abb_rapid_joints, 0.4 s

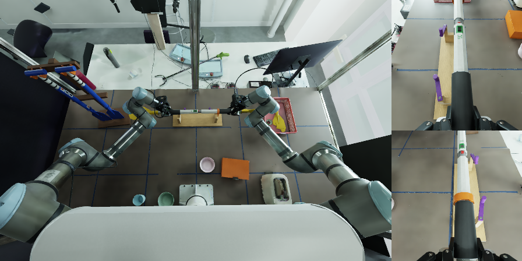R joints 64 -55 77 -52 149 -26, 648 -259 232, 1 51 -86, 100 -2 0, 37. L joints -60 -132 -74 -128 -145 24, 650 181 230, 0 -48 -88, -100 0 0, 37. Camera 152 -4 1276, 32 0 -95, -2 -100 -1
T_ROB_R: MoveAbsJ [63.6,-55.4,77.3,-52.3,148.9,-26.1], vmax, fine, tool0;
T_ROB_R: g_MoveTo 36.8;
T_ROB_L: MoveAbsJ [-59.6,-132.2,-73.7,-127.5,-145.2,23.7], vmax, fine, tool0;
T_ROB_L: g_MoveTo 36.9;

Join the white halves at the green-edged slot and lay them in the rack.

T_ROB_R: MoveAbsJ [61.9,-53.3,76.6,-52.6,147.5,-24.6], vmax, fine, tool0;
T_ROB_R: g_MoveTo 0.0;
T_ROB_L: g_MoveTo 0.1;
